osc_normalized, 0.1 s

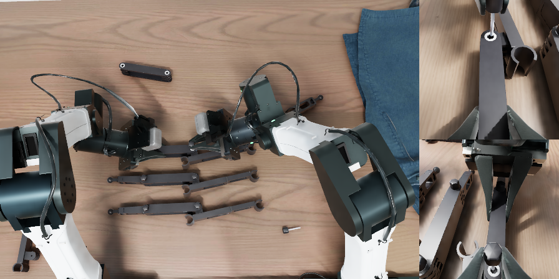R 322 63 68, -9 91 -40, 99 12 3, 13. L 321 145 25, 1 -81 -59, -100 -2 1, 19. Camera 30 19 907, 34 1 -94, -2 -100 -2

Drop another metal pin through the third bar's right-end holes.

[0.000, 0.000, -0.009, 0.000, 0.000, 0.000, 0.81, 0.000, 0.000, 0.000, 0.000, 0.000, 0.000, 0.75]
